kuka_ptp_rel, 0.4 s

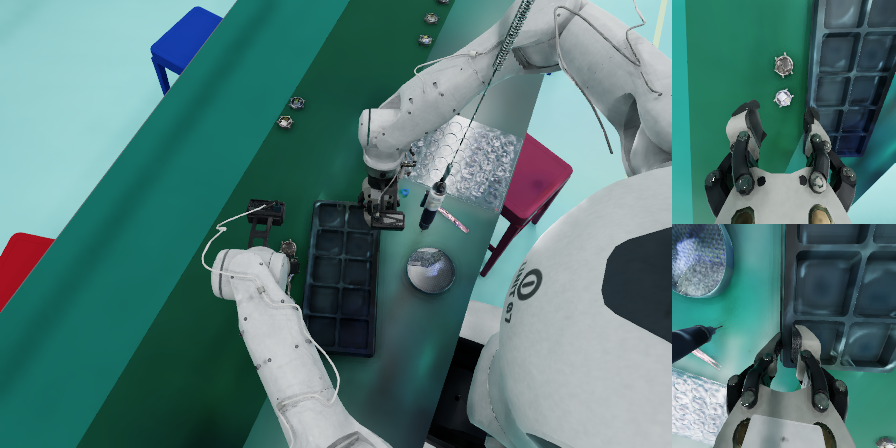R joints -10 -38 -26 -82 -73 -48 -2, 341 -231 34, -15 37 -91, 93 36 -1, 12. L joints 39 -86 -41 -62 57 -32 -66, 485 -26 113, 14 -38 -91, -94 -34 0, 55. Camera 258 186 962, 16 -37 -92, -91 -41 0

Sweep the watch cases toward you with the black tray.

R: PTP_REL {A1 5.03, A2 5.49, A3 -3.93, A4 -1.48, A5 9.03, A6 3.30, A7 4.18}
R: GRIP(0.0)
L: GRIP(54.9)
